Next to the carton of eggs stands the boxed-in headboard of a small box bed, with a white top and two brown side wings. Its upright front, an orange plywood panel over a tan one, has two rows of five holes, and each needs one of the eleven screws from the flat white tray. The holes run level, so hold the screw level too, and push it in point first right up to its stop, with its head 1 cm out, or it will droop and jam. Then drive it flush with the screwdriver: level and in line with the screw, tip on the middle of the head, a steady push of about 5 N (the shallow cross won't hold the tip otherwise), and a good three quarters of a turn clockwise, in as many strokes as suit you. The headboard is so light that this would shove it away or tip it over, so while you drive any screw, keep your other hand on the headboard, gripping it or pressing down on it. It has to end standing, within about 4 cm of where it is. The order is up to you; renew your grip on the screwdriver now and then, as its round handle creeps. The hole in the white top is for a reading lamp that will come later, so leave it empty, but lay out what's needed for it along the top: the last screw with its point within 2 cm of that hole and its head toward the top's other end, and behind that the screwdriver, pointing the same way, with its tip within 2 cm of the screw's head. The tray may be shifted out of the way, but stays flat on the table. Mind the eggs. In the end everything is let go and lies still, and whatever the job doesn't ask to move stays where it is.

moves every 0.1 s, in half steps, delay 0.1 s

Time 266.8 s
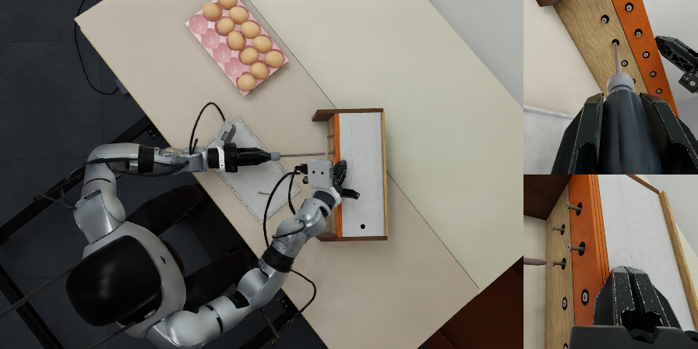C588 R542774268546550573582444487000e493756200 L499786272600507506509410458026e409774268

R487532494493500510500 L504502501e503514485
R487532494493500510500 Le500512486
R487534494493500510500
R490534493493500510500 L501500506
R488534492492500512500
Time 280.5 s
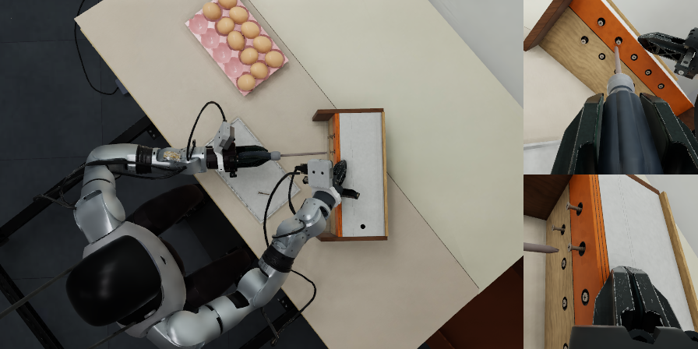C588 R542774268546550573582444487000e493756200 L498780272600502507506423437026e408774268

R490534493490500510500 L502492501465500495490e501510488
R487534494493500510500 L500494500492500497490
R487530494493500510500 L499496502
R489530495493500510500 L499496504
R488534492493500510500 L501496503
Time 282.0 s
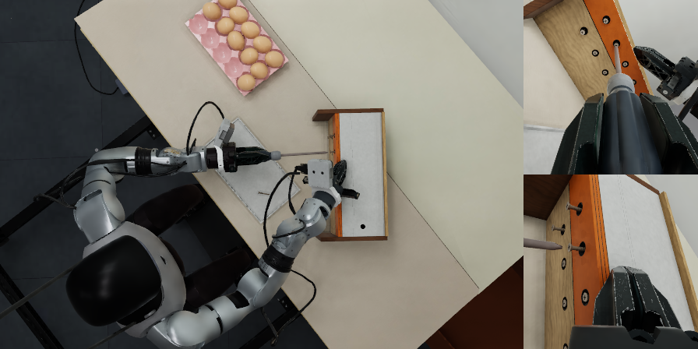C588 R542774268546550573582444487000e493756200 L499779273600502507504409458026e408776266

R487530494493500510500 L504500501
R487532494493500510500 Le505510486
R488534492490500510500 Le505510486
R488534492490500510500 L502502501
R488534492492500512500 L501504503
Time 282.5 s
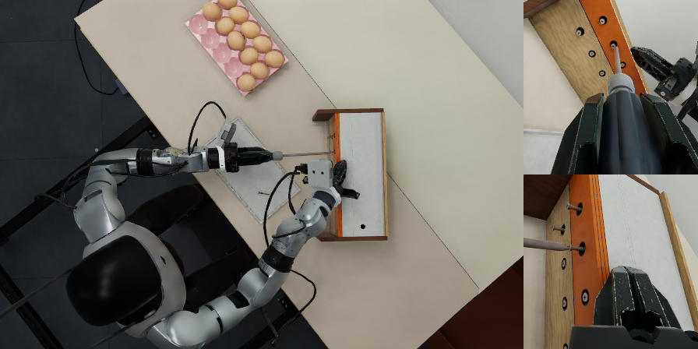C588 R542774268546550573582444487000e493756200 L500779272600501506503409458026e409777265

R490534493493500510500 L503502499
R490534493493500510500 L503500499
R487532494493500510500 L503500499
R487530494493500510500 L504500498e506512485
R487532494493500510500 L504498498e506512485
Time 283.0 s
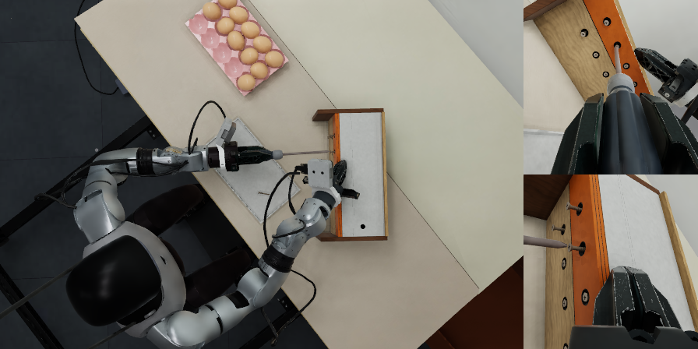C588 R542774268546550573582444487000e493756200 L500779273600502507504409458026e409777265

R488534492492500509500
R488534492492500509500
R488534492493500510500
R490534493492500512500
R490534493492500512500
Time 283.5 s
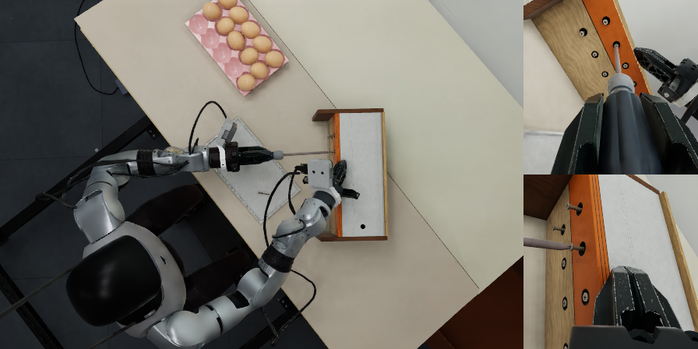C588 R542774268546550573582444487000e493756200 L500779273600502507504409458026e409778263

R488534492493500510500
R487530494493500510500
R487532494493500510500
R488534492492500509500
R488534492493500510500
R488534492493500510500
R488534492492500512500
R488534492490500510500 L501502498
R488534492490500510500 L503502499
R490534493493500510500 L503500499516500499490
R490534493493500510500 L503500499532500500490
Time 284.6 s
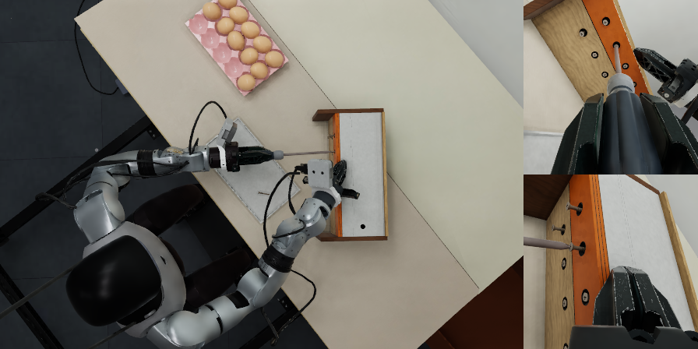C588 R542774268546550573582444487000e493756200 L500779273600501507504410457026e409778263

R489532495493500510500 L503498499555500502490
R487532494493500510500 L503498499571500503490
R487532494493500510500 L503498499588500503490
R487530494493500510500 L504500498598500502490
R488534492493500510500 L504500498603500503490
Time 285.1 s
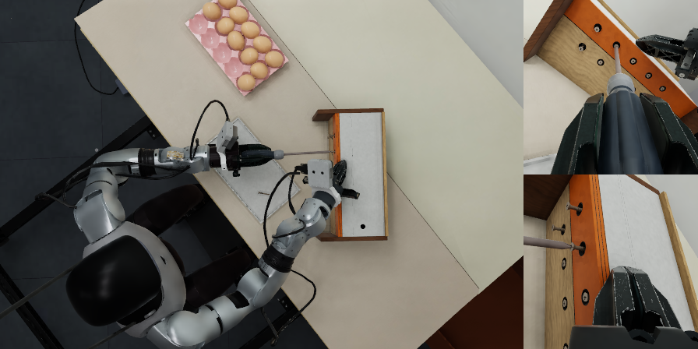C588 R542774268546550573582444487000e493756200 L500779273600499506505439421026e410776265

R488534492490500510500 L503500499603498503490
R490534493492500509500 L503498499603498503490
R488534492492500512500 L503498499603498503490
R490532493493500510500 L503498499600498503490
R489532495493500510500 L503498499595500503490
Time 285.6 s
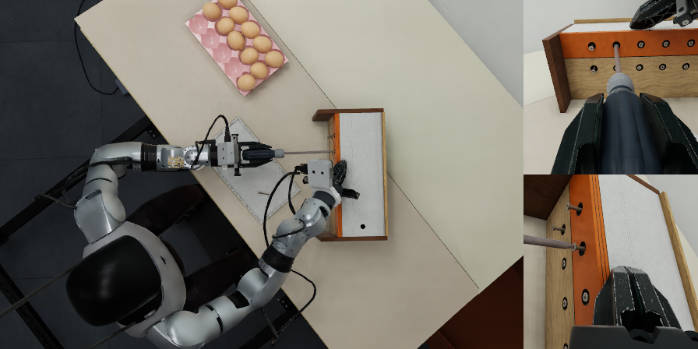C588 R542774268546550573582444487000e493756200 L501779273600498505505511401026e410773269

R487532494493500510500 L503498499591500502490
R487532494493500510500 L503500499589500501490
R487532494493500510500 L503500499587500502490
R490534493492500509500 L503500499584500502490
R490534493492500509500 L503498499579500501490
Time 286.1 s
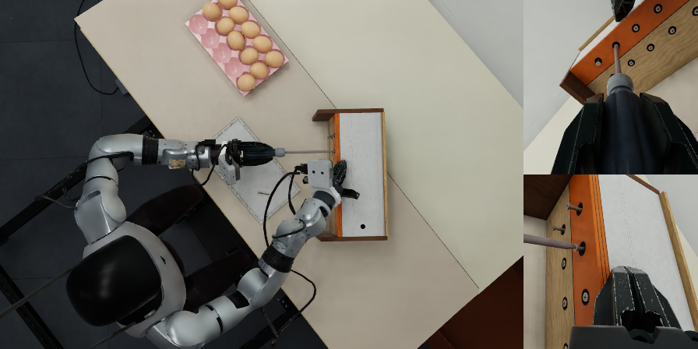C588 R542774268546550573582444487000e493756200 L501779273600498502503571430026e411770273

R488534492493500510500 L501498498577500502490
R487530494493500510500 L501498498574500502490
R487532494493500510500 L501498498572500501490
R488534492492500512500 L503498499565498501490
R488534492492500512500 L502498501559498502490
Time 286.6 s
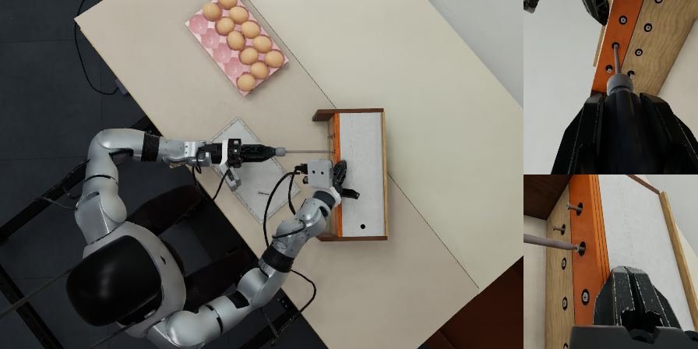C588 R542774268546550573582444487000e493756200 L501779273600499501501598479026e412767276

R490534493492500512500 L501498503548498501490
R490534493493500510500 L501496503539500500490
R487532494493500510500 L495498504522500500490
R487530494493500510500 L488498504510500500490
R487532494493500510500 L489496505459502496490
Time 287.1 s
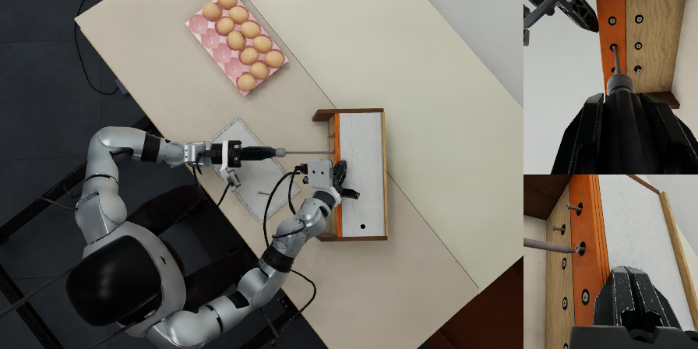C588 R542774268546550573582444487000e493756200 L501779272600501500499600507026e412766277

R490534493492500509500 L493494507411502495490
R490534493492500509500 L496490509376500492490
R488534492493500510500 L498488510369496492490
R487532494493500510500 L498488513368496494490
R487532494493500510500 L497488515368496494490
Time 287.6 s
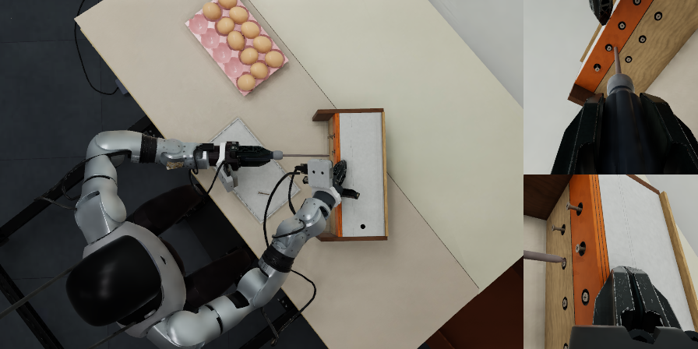C588 R542774268546550573582444487000e493756200 L500780271600499500500580440026e411768274

R490534493493500510500 L497488515369496492490
R490534493492500512500 L498488513371496493490
R488534492493500510500 L499488512371498493490
R487532494493500510500 L499488509369498492490
R487532494493500510500 L498494510368498494490
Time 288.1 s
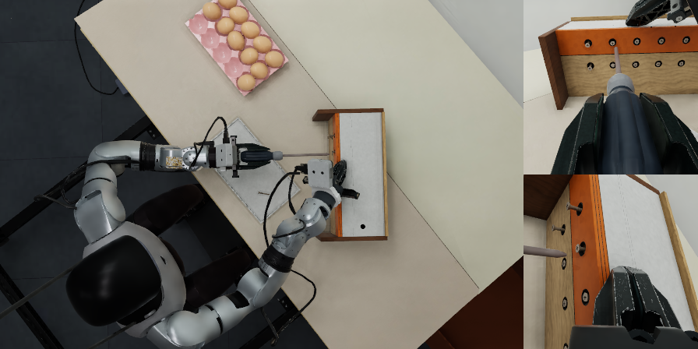C588 R542774268546550573582444487000e493756200 L500780272600499504504494400026e409773269

R488534492490500510500 L499494509370498495490
R488534492492500509500 L499496509370500495490
R488534492493500510500 L498496506370500495490
R490534493493500510500 L497496505415500497490
R490534493492500512500 L498496503461500497490
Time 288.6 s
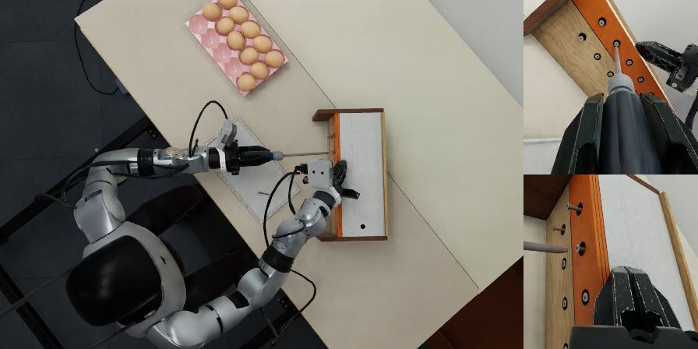C588 R542774268546550573582444487000e493756200 L500779272600501507504414449026e409776265

R490534493492500512500 L498500503491500499490
R487532494493500510500
R487532494493500510500 L498502503
R487530494493500510500 L498502503
R488534492492500509500
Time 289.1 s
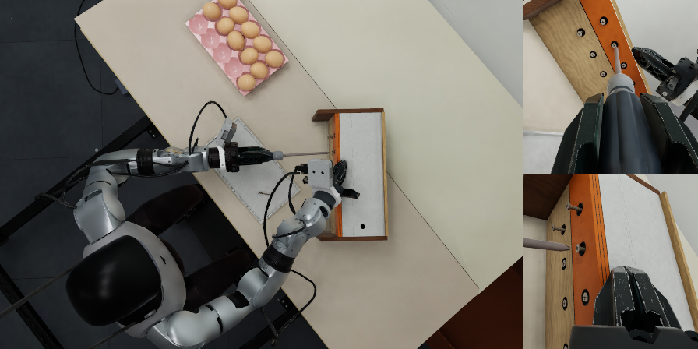C588 R542774268546550573582444487000e493756200 L500779272600500506503410458026e409777264

R488534492492500509500
R488534492493500510500
R490534493493500510500
R490534493493500510500
R488534492492500512500
R487530494493500510500
R487532494493500510500 L503500499
R488534492492500509500 L506502499
R488534492492500509500 L507500500
R488534492492500512500 L511498498
R490534493492500512500 L509498497e511510488
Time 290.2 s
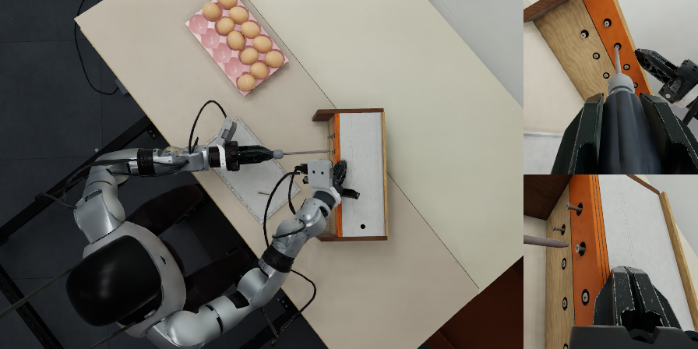C588 R542774268546550573582444487000e493756200 L500779273600501507504409458026e409777264

R488534492492500512500 L505500496e507510486
R487532494493500510500
R487530494493500510500
R490534493493500510500 L504500498
R488534492492500509500 L504500498
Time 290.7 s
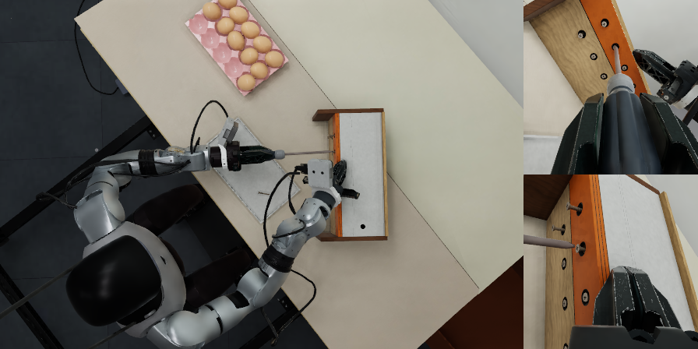C588 R542774268546550573582444487000e493756200 L501779273600500507503409458026e410778263

R488534492492500509500 L504500498
R488534492493500510500 L507498497
R490534493493500510500 L507498497514500500490
R488534492492500512500 L504498498529500501490
R488534492493500510500 L504498498552500502490
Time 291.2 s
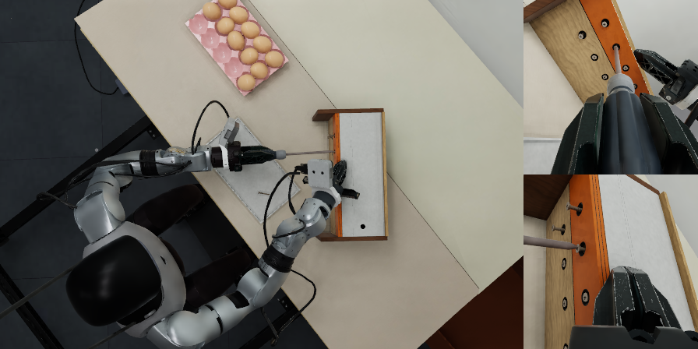C588 R542774268546550573582444487000e493756200 L501779273600500507504411454026e411778263

R487532494493500510500 L504498498567500502490
R488534492492500509500 L505500496581500503490
R488534492490500510500 L505500496588500503490
R488534492492500512500 L504500498595500503490
R490534493492500512500 L504498498595498503490
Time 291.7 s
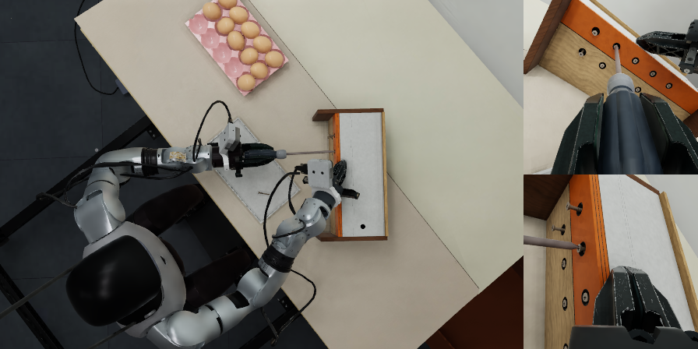C588 R542774268546550573582444487000e493756200 L502779273600499506504448415026e411776266

R490532493493500510500 L504498498595498503490
R488532492493500510500 L503498499595498503490
R487530494493500510500 L503498499593498503490
R488532492492500509500 L504498498588500503490
R488534492492500509500 L504498498584500502490
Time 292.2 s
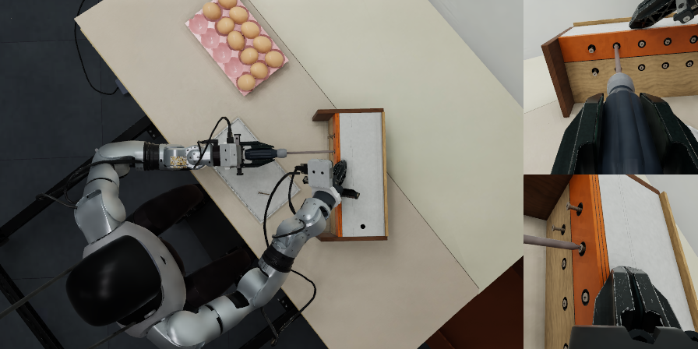C588 R542774268546550573582444487000e493756200 L502779273600498504505516401026e412773270

R488534492493500510500 L504498498582500501490
R490534493493500510500 L504498498579500501490
R490534493492500512500 L503498499577500502490
R488534492492500512500 L504498498574500502490
R487530494493500510500 L504498498572500501490
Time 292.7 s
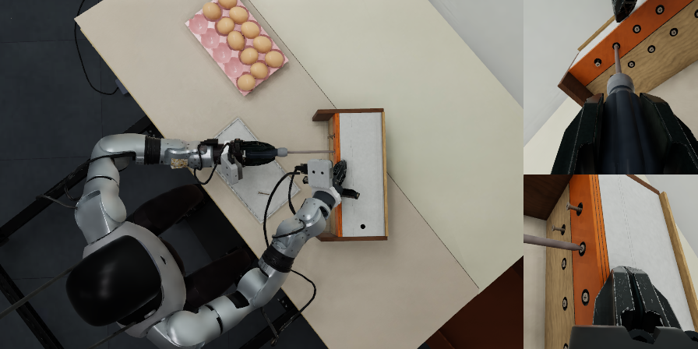C588 R542774268546550573582444487000e493756200 L502779273600498502503569428026e413770273

R487530494493500510500 L504498498569500502490
R488534492492500509500 L501498498567500502490
R488534492492500509500 L503498499559500502490
R488534492493500510500 L503496499553500500490
R488534492492500512500 L503494499543500498490
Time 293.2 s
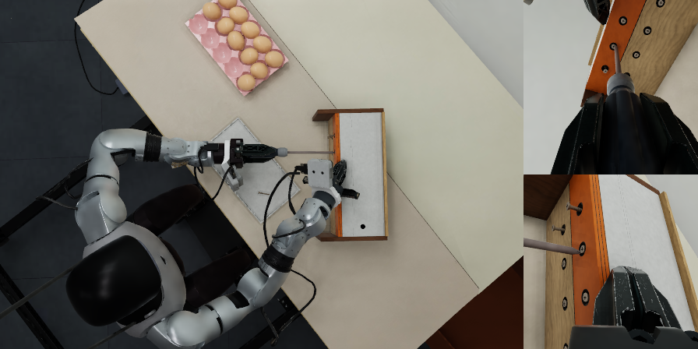C588 R542774268546550573582444487000e493756200 L503780273600500500500595469026e413767276

R490534493492500512500 L502494501536500498490
R488534492492500512500 L494494501521500498490
R489532495493500510500 L487494501511500498490
R487530494493500510500 L477494516492500497490
R487532494493500510500 L472494529481498496490
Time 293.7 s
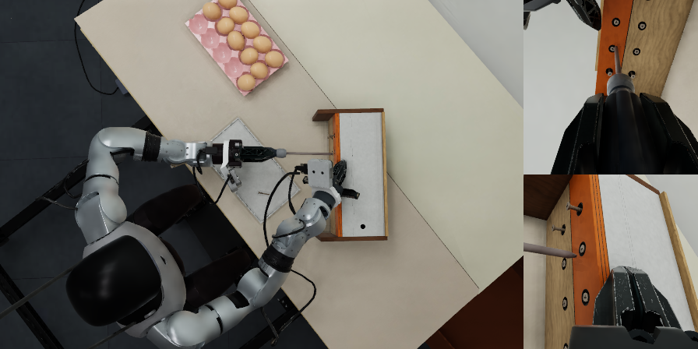C588 R542774268546550573582444487000e493756200 L501780273600501499499599488026e413766277

R487532494493500510500 L477490533476498496490
R490534493492500509500 L488488535479498495490
R488534492492500509500 L494488533482498495490
R488534492493500510500 L497490532483498496490
R488532492493500510500 L498488530486498495490
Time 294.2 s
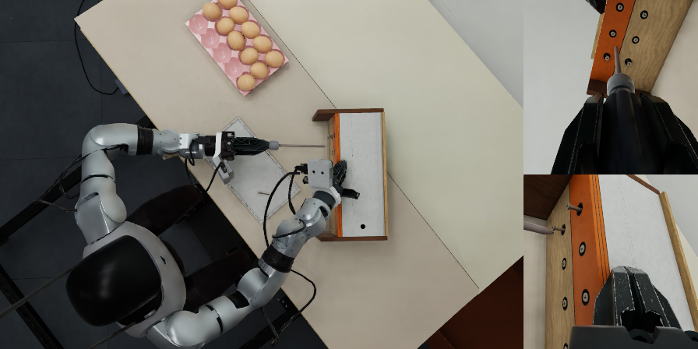C588 R542774268546550573582444487000e493756200 L497780278600500499499596473026e410764278

R490534493492500512500 L501488530489498495490
R488534492492500512500 L499490529491498496490
R488534492493500510500 L501488523493496495490
R487530494493500510500 L500488514452496496490
R488534492492500509500 L501488513409496495490
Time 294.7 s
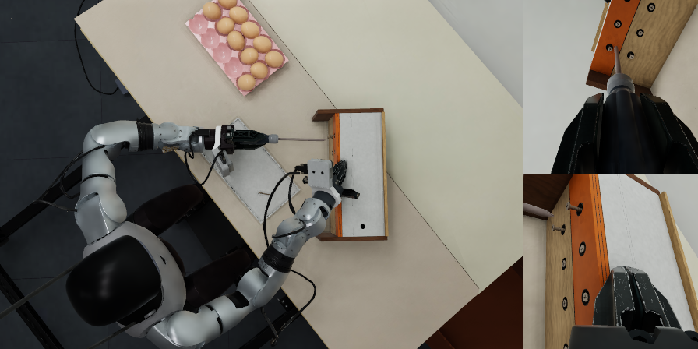C588 R542774268546550573582444487000e493756200 L497780281600500499500593464026e410764278

R488534492490500510500 L501488513378498493490
R490534493493500510500 L500488514372498492490
R490534493492500512500 L500486514370496490490
R490532493493500510500 L500486514370496490490
R487532494493500510500 L502484511372496492490
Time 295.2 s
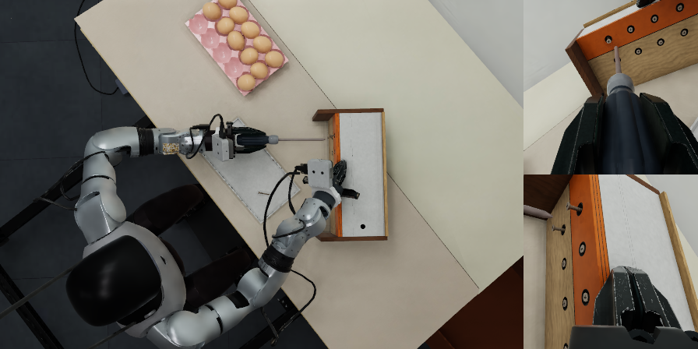C588 R542774268546550573582444487000e493756200 L497781281600499502502531405026e409767275

R487530494493500510500 L502488511371498493490
R487532494493500510500 L502490508371500493490
R488534492492500509500 L503492507371500493490
R490534493492500509500 L503492507371498493490
R488534492493500510500 L504492505371498493490
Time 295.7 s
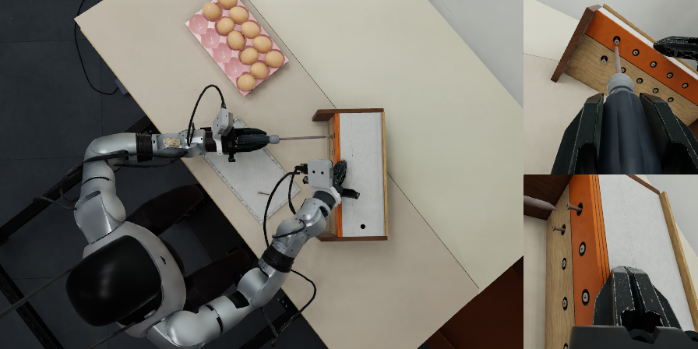C588 R542774268546550573582444487000e493756200 L498780282600500506505438421026e408770272

R488534492493500510500 L502492504414500494490
R488532492493500510500 L499492504459500496490e500510490
R488534492492500512500 L499494504491500499490e500508493
R488534492492500512500 L498496506
R490534493490500510500 L500496507
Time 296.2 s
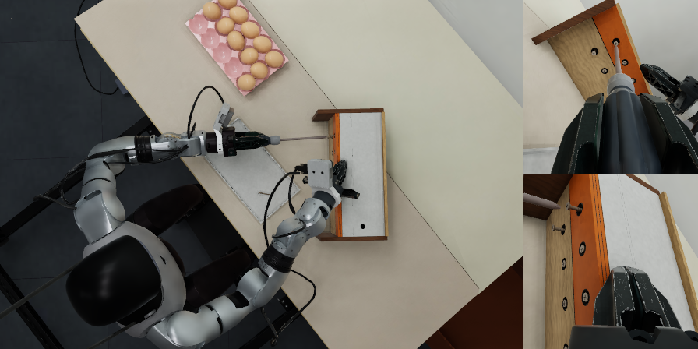C588 R542774268546550573582444487000e493756200 L498779281600501506503409459026e408772270

R488534492492500509500 L499498504
R487532494493500510500 L499498504
R489530495493500510500 L501498503
R490534493493500510500
R488534492493500510500
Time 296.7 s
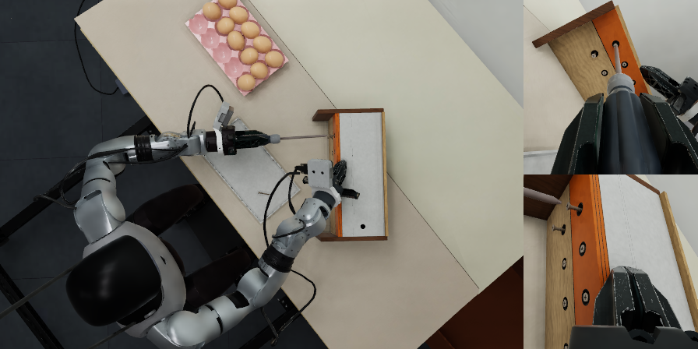C588 R542774268546550573582444487000e493756200 L498779282600501507503409458026e408772270

R489530495493500510500
R489532495493500510500
R488534492492500509500
R487530494493500510500
R489532495493500510500
R490534493493500510500
R490534493492500509500 L504500501
R487532494493500510500 L509500501497502501490
R487532494493500510500 L506500502
R489530495493500510500 Le506514485
R488534492493500510500 Le503516482
R488534492493500510500
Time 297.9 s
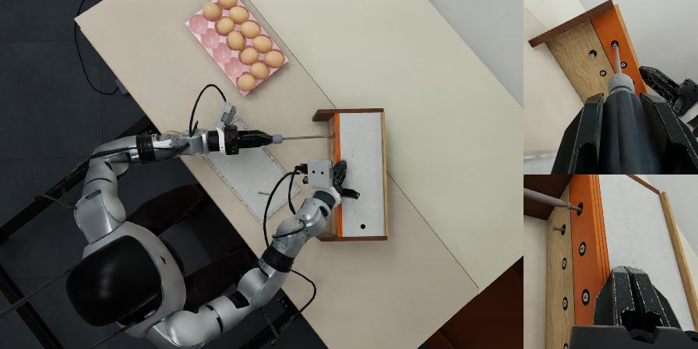C588 R542774268546550573582444487000e493756200 L500779282600500506503409460026e410773269

R489532495493500510500 L498502503
R490534493492500509500 L501504498
R488534492492500509500 L501504498
R487532494493500510500 L503502499
R489532495493500510500 Le508516481
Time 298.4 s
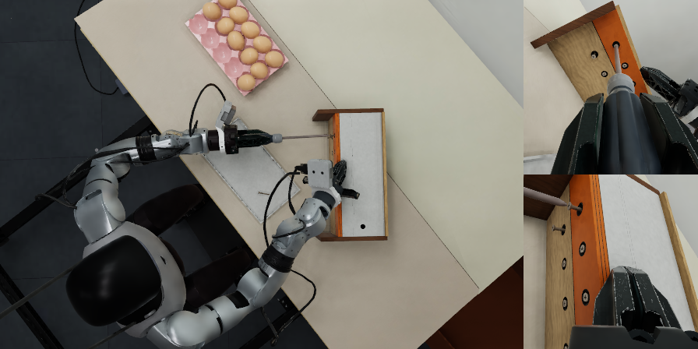C588 R542774268546550573582444487000e493756200 L499779282600501506503409459026e410774268

R490534493492500512500 L504500498e509518480
R488534492493500510500
R487530494493500510500
R489530495493500510500
R488534492492500509500
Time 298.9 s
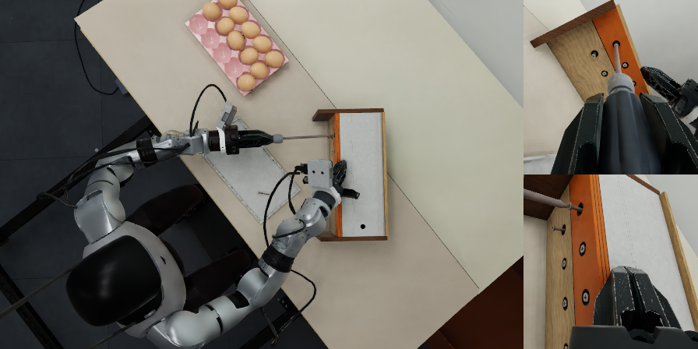C588 R542774268546550573582444487000e493756200 L500779282600501506503409459026e411776266

R488534492492500509500
R488532492493500510500
R490534493492500512500
R488534492492500512500
R488534492493500510500
R489530495493500510500
R490534493492500509500
R488534492492500509500
R487530494493500510500
R487532494493500510500
R488534492492500512500
R488534492493500510500 L502498501
R488534492493500510500 L503500499
R490534493493500510500 L503498499517498500490
R488534492490500510500 L503498499533498501490
R488534492490500510500 L504498498555498502490
R487532494493500510500 L503498499571500503490
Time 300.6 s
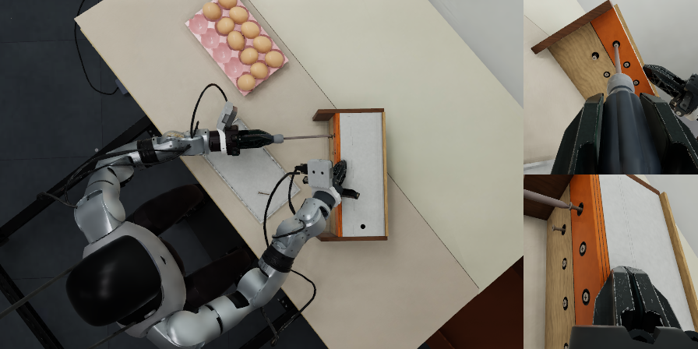C588 R542774268546550573582444487000e493756200 L500779282600501506504414448026e411776266

R490532493493500510500 L503498499588500503490
R490534493493500510500 L503498499598500502490
R488534492492500512500 L501500498603498503490
R487532494493500510500 L503500499604498504490
R487532494493500510500 L502498501604498504490
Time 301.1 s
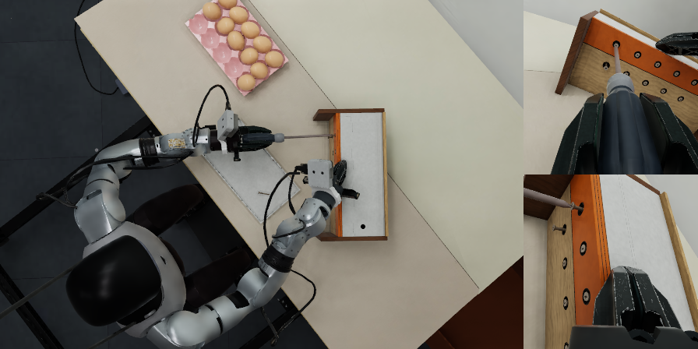C588 R542774268546550573582444487000e493756200 L501779282600499506505465406026e411774268

R487534494493500510500 L502498501605498502490
R488534492492500512500 L501498498601500502490
R488534492492500512500 L501500498597500501490
R488534492492500512500 L499500497591500502490
R487534494493500510500 L499500497588500503490
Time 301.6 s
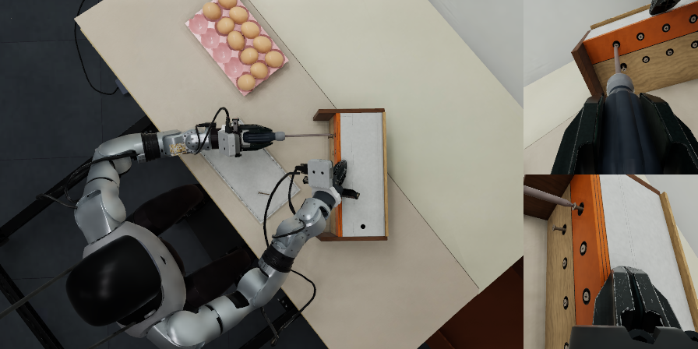C588 R542774268546550573582444487000e493756200 L501779283600498504504539408026e412772271

R487534494493500510500 L499500497585500503490
R488534492492500512500 L501500498584500502490
R488534492490500510500 L501500498579500501490
R488534492492500512500 L501500498577500502490
R488534492492500512500 L501500498574500502490
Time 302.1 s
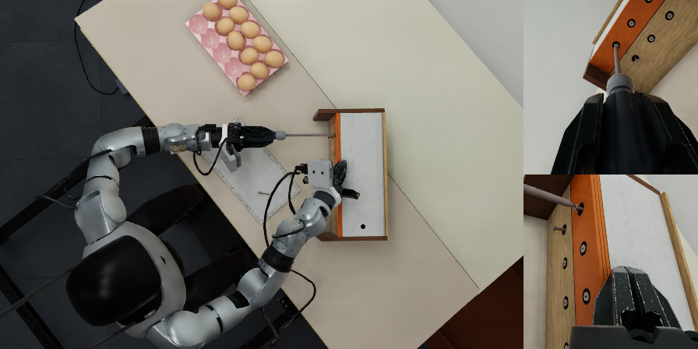C588 R542774268546550573582444487000e493756200 L501779283600498502502586449026e413769274

R488534492493500510500 L501500498571498503490
R487534494493500510500 L500500500564498503490
R488534492493500510500 L499500502558498501490
R488534492490500510500 L499500502546500500490
R488534492492500512500 L499500502536500501490
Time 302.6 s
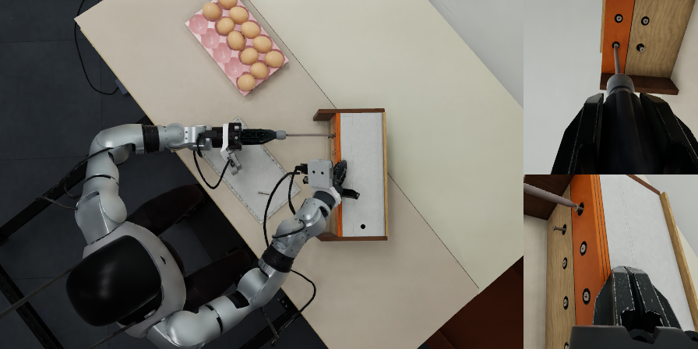C588 R542774268546550573582444487000e493756200 L502779283600500501500600495026e413766276

R488534492492500512500 L493500503522500500490
R487534494493500510500 L486500503510500500490
R487534494493500510500 L488500504
R488534492490500510500 L491500506455500498490
R488534492492500512500 L493498507410502496490
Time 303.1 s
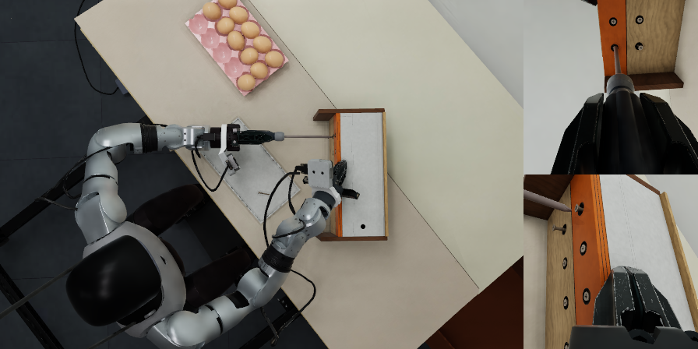C588 R542774268546550573582444487000e493756200 L501779282600500500500600505026e412766276

R488534492492500512500 L493498510377500495490
R488534492493500510500 L492496512370498495490
R488534492493500510500 L495492511368496494490
R488534492490500510500 L494492513368496494490
R488534492490500510500 L495492511368496494490
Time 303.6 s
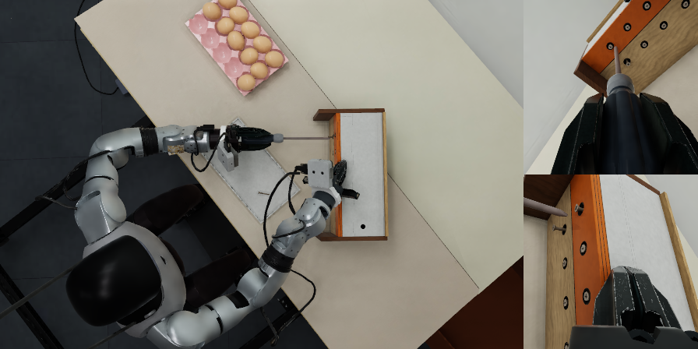C588 R542774268546550573582444487000e493756200 L500780282600499501501567426026e411769274

R488534492492500512500 L495492511368498494490
R490532493493500510500 L496496509367498495490
R489534495493500510500 L495498507367500495490
R487534494493498510500 L495500504369502497490
R487530494493498510500 L496500502370502495490
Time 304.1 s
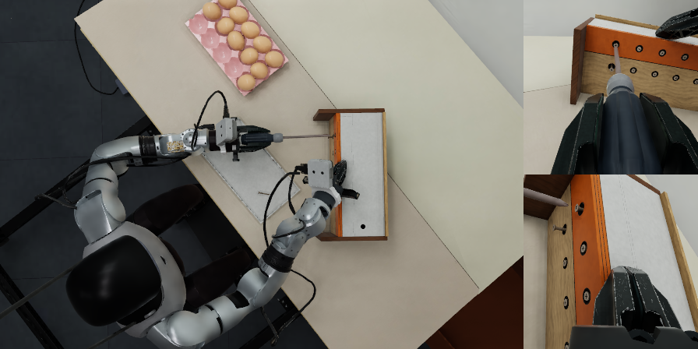C588 R542774268546550573582444487000e493756200 L500779282600499506505474404026e410773270

R487532494493498510500 L496500502368502494490
R489532495493500510500 L496500502367500495490
R489532495493500510500 L496500502413500498490
R487532494493500510500 L496498499460502499490
R486530495493498510500 L496502499490500500490
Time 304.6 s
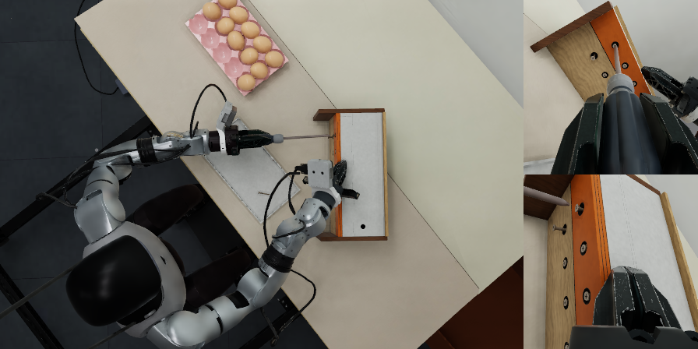C588 R542774268546550573582444487000e493756200 L500779282600500507503410456026e411775267

R487532494493500510500 L497504501
R489534495492500512500 L496504502
R489534495493500510500 L496504502
R487532494493500510500 L497504501
R487530494493500510500
